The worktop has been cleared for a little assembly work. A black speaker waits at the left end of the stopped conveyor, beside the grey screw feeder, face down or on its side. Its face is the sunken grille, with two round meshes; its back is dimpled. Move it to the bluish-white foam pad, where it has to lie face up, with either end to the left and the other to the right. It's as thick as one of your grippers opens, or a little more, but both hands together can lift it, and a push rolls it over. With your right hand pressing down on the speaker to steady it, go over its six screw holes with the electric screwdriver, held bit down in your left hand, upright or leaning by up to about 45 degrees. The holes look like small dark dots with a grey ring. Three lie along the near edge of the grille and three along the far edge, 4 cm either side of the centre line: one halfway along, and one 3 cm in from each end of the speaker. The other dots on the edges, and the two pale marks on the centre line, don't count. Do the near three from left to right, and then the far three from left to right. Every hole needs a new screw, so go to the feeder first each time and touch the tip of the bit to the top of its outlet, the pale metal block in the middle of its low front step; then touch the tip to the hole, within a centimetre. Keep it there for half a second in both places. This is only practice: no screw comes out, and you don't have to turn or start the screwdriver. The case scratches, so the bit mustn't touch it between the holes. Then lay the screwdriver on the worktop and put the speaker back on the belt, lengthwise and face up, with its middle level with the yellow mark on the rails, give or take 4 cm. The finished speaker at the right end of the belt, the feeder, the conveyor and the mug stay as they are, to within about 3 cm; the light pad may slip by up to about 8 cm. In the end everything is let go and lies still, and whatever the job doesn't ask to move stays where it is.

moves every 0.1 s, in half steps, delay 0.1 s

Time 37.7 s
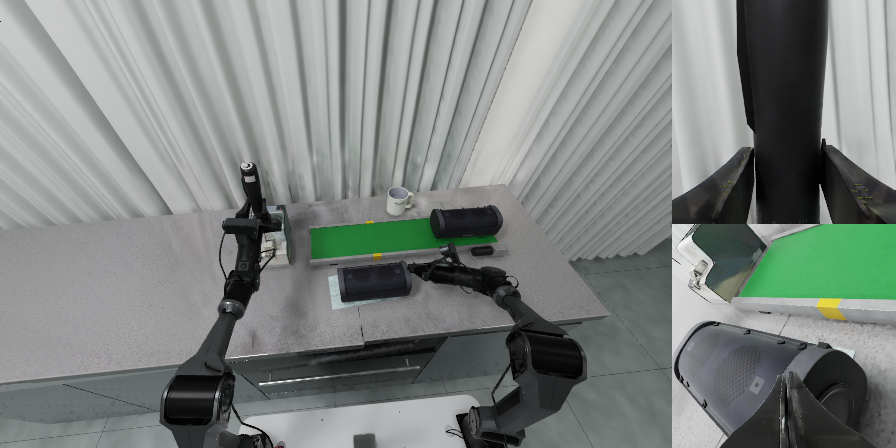C548 R550681366418537544557561555000 L439626388502473596600510501035

R492538484491494494500 L501506502
R492538484491494494500
R492538484493494493500
R492538484493494493500
R492538484491494494500 L499504506
R492538484493494493500 L498508511
R492538484493494493500 L498508511
R492538484493494493500 L497508514
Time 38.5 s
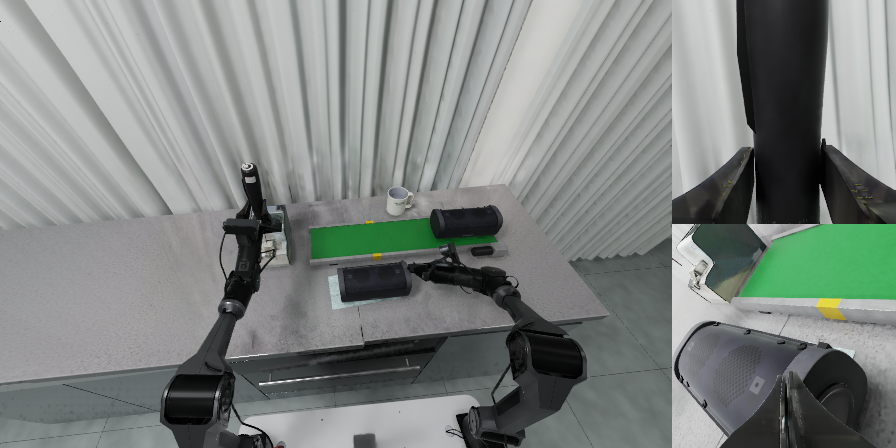C548 R550681366418537544557561555000 L439627389502474597600510501035

R492538484493494493500 L495504515
R492538484491494494500 L495498510
R492538484493494493500 L495494510
R492538484493494493500 L495492510
R492538484493494493500 L496492509
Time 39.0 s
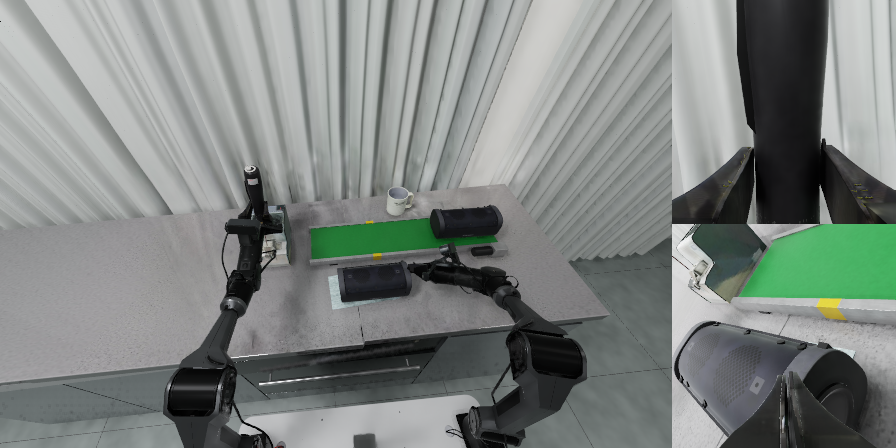C548 R550681366418537544557561555000 L439631391502477597599511501035

R492538484493494493500 L498496508503500498490
R492538484493494493500 L497496507
R492538484491494494500 L497498507502500499490
R492538484493494493500 L498500508
R492538484493494493500 L499506510499500498490
